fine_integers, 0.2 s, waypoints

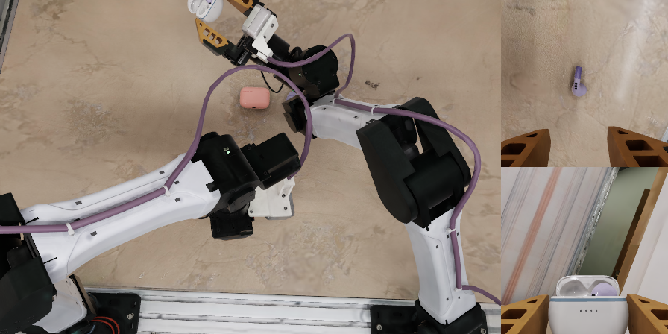R 457 89 250, 38 82 42, 77 -53 35, 49. L 170 48 83, 0 0 -100, -98 -18 0, 35. Camera 18 16 802, 31 0 -95, 4 -100 1
45722,8871,24957,-10272,-9931,-20798,4917,17006,4755,8302,-24065,20131,31,3452

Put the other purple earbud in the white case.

45937,8847,24821,-10403,-9937,-20789,4209,16998,4955,5502,-23642,20617,63,3537
